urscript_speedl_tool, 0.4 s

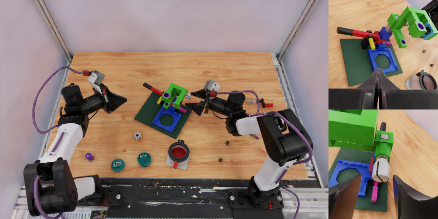R 95 803 537, -89 2 45, 44 -15 88, 50. L -171 739 498, 78 17 60, 61 -41 -68, 0. Camera 954, -2 86 52, 100 2 0

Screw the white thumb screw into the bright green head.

speedl(in_tool([0.003, -0.008, 0.021, -0.03, 0.05, -0.50]), a=5) # right
rq_move(107) # right
speedl(in_tool([0.000, 0.000, 0.000, 0.00, 0.00, 0.00]), a=5) # left
rq_move(255) # left
